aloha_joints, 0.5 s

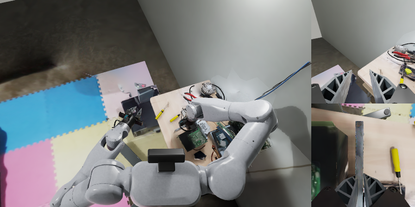R joints 6 -48 -49 -102 24 17 39, 329 -166 101, -5 11 -99, 89 45 0, 4. L joints 114 -46 -74 -125 -38 18 9, 395 119 216, 82 -42 -40, -43 -90 6, 31. Camera -20 43 1268, 40 -2 -92, -2 -100 2
[1.981, -0.795, -1.295, -2.179, -0.660, 0.310, 0.154, 0.37, 0.110, -0.835, -0.849, -1.776, 0.426, 0.304, 0.680, 0.05]

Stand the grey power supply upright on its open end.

[2.033, -0.787, -1.190, -2.083, -0.543, 0.092, 0.041, 0.37, 0.110, -0.835, -0.849, -1.776, 0.427, 0.304, 0.680, 0.00]
